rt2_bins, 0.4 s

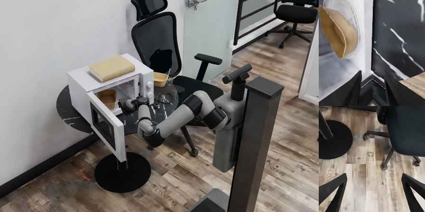R 507 -297 -116, 74 -12 -66, 2 -98 20, 89. L 625 220 128, 69 -6 -72, -72 6 -69, 35. Base. Camera -697 1200 1271, 59 -57 -56, -69 -72 0

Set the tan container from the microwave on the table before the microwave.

0 128 128 128 128 128 128 3 128 128 128 128 128 128 158 144 129 125
